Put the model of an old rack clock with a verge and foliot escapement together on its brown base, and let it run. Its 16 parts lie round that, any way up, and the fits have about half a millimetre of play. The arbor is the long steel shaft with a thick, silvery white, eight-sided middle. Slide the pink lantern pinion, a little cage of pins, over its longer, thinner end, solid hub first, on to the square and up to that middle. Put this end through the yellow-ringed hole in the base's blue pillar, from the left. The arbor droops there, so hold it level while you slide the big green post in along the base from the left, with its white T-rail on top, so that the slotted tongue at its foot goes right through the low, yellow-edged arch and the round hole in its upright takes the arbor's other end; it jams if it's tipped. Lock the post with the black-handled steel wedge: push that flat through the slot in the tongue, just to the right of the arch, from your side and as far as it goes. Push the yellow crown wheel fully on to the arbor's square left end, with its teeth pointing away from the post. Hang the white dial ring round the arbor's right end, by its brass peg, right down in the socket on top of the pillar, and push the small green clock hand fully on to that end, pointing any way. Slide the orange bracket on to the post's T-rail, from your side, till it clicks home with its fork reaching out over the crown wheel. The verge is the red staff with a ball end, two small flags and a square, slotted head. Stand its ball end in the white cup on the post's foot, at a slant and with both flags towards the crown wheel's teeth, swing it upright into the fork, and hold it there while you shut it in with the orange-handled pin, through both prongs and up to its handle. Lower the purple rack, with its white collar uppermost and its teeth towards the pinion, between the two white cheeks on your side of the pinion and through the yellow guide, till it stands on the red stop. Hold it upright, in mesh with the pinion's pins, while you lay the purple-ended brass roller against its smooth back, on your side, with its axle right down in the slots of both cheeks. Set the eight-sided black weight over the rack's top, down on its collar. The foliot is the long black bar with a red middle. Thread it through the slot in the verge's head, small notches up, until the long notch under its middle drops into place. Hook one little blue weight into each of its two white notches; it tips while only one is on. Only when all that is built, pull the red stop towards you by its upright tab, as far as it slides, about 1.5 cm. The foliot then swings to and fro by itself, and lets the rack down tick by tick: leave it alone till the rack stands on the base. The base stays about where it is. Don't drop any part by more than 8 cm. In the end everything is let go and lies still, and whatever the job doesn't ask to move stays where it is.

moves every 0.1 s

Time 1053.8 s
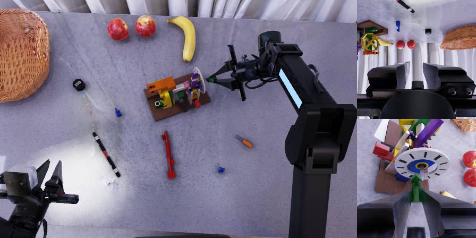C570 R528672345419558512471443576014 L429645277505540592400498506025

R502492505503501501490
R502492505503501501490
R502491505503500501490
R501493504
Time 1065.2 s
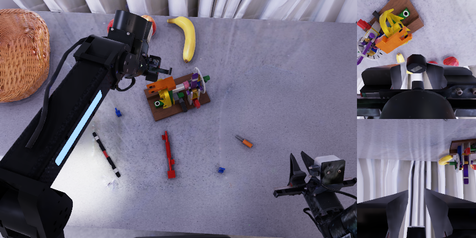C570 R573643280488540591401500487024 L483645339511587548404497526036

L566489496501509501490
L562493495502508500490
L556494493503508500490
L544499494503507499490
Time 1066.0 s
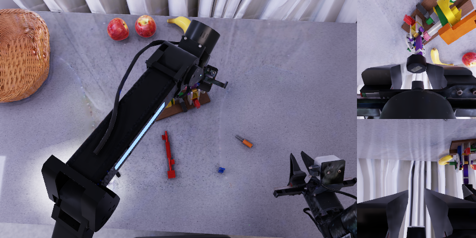C570 R573643280488540591401500487024 L514646334520586547410497543036

L499493505
L499493504
L500493504
L500494503
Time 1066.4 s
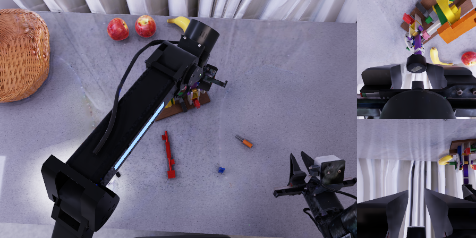C570 R573643280488540591401500487024 L514646335520586548410497543036

L500495502
L500496501
L500496501
L500497501
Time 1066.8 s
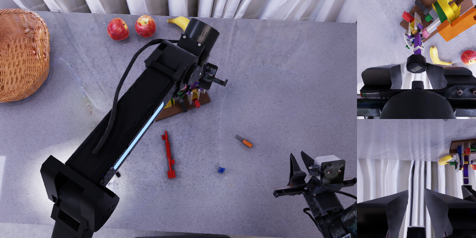C570 R573643280488540591401500487024 L514645336520585549410497542036

hold
hold
hold
L498502500497500501490
L497502500495500502490
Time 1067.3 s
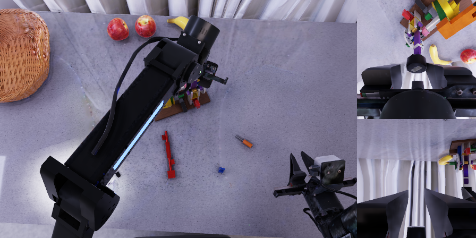C570 R573643280488540591401500487024 L514643337520585549409497542036

L497506500496500502490
L497512496496500502490
L499511497497500501490
L501508498
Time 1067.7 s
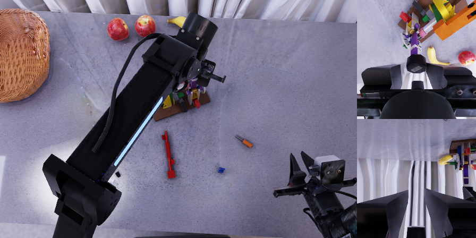C570 R573643280488540591401500487024 L512644336518586547409496541036

L501506499
L501506499
L501505499
L501504499
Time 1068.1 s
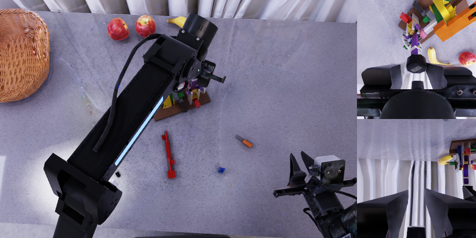C570 R573643280488540591401500487024 L512645336518587546409497541036

L500502499
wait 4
L501502500
L503503501
L503505501
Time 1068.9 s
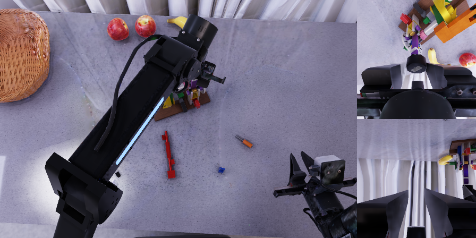C570 R573643280488540591401500487024 L513646336518587546409497541036

L503507501
L502505501
L500508500
L500507500
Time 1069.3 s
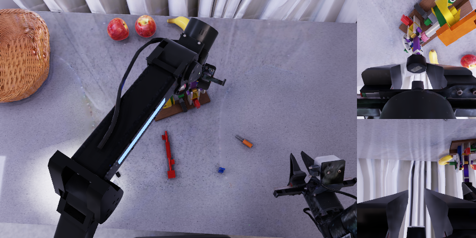C570 R573643280488540591401500487024 L513649336518587545409497542036

L500505501
L500504501
L500503501
L500503500
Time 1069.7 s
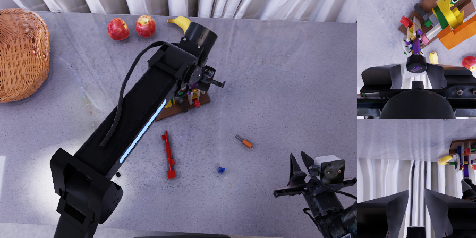C570 R573643280488540591401500487024 L513651337518587546409497542036

L499503499
L499502499
L498501499
L498502499
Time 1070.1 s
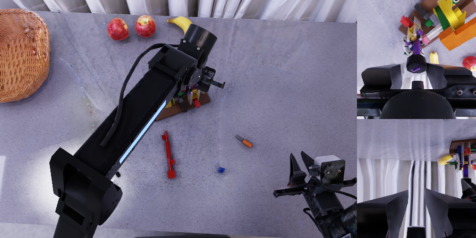C570 R573643280488540591401500487024 L514652337519587546409498542036

L498504499
L498504499
L498503498
L497503498
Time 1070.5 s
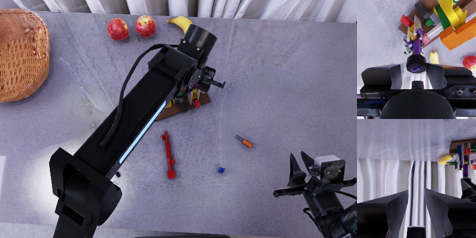C570 R573643280488540591401500487024 L514652337519586547409498541036

L497503498
L498503498
L498503498
L498503498
L498503498
L498503499
L498502499
L499502499
L499502499
L499502500
L499502500
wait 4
L500501500
L500501500500500500514
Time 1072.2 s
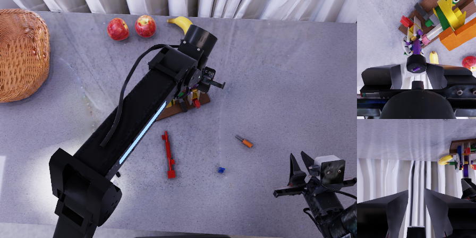C570 R573643280488540591401500487024 L513652336518587546409497541037

L500501500500500500514
L501499501500500499511
L505491504503500497500
L505491504503501497500
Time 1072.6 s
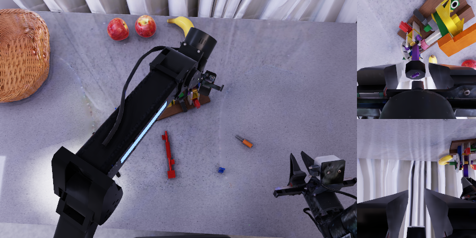C570 R573643280488540591401500487023 L512655335516588545409496541048

L503493503
L502494501
R493503504491500507500 L500485494
R487506508482501514500 L497476487499502499500
